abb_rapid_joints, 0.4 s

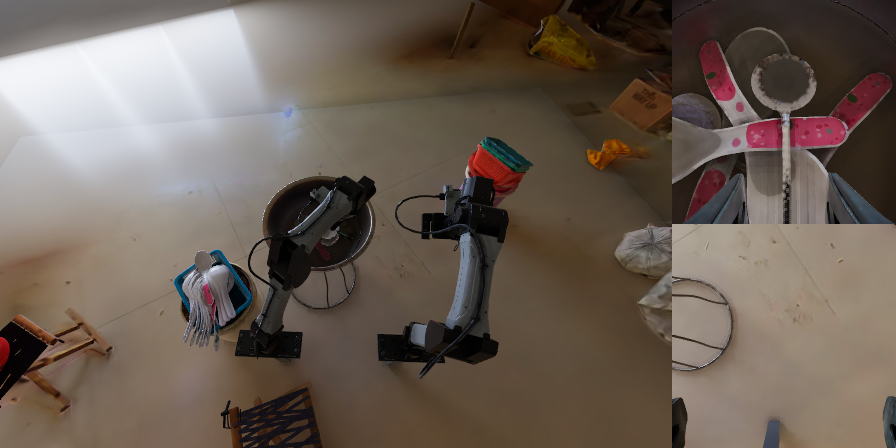R joints -13 78 99 -85 -6 -11, 273 -278 682, 46 0 -89, -1 -100 0, 98. L joints -37 123 123 -91 -32 -90, 377 57 560, 31 43 -85, 80 -60 -2, 40. Camera -133 8 1352, 52 2 -85, 3 -100 0
T_ROB_R: MoveAbsJ [-13.0,77.6,99.0,-84.9,-5.5,-11.3], vmax, fine, tool0;
T_ROB_R: g_MoveTo 98.2;
T_ROB_L: MoveAbsJ [-36.8,123.1,123.2,-91.2,-32.2,-90.1], vmax, fine, tool0;
T_ROB_L: g_MoveTo 39.6;

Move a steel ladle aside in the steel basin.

T_ROB_L: MoveAbsJ [-35.3,121.2,113.7,-82.6,-31.7,-88.2], vmax, fine, tool0;
T_ROB_L: g_MoveTo 40.0;
